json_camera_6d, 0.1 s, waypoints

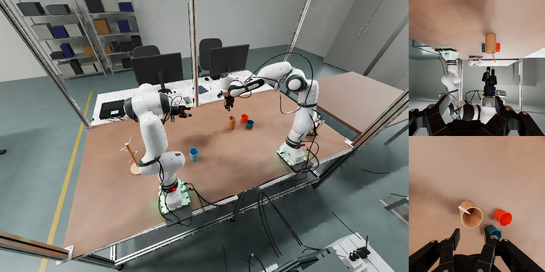R 247 -260 1447, 25 58 77, 58 -73 36, 51. L -109 -201 1285, 97 3 26, -16 -70 70, 89. Camera 1093, 0 -71 -71
{"right": {"position": [0.247, -0.260, 1.447], "rotation": [-0.776, -0.357, 0.520, 0.579, -0.731, 0.361], "gripper": 0.051}, "left": {"position": [-0.109, -0.201, 1.285], "rotation": [-0.199, 0.716, 0.669, -0.163, -0.697, 0.698], "gripper": 0.089}}

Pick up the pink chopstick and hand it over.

{"right": {"position": [0.215, -0.264, 1.439], "rotation": [-0.778, -0.337, 0.531, 0.571, -0.732, 0.372], "gripper": 0.050}, "left": {"position": [-0.109, -0.201, 1.285], "rotation": [-0.205, 0.716, 0.668, -0.167, -0.698, 0.697], "gripper": 0.089}}
